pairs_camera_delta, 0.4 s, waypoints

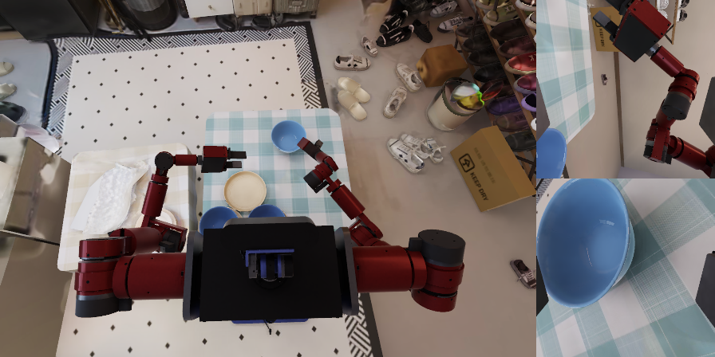R 178 -133 1303, -17 -30 94, 76 56 32, 77. L -106 -71 1135, 96 -2 29, 27 -35 -90, 78. Camera 1328, 0 -35 -94

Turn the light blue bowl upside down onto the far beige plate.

R: position x=-1 y=-4 z=+12 grip=+1 | L: position x=+3 y=-1 z=-2 rotation rx=-0.3 ry=+0.2 rz=-0.9 grip=+1
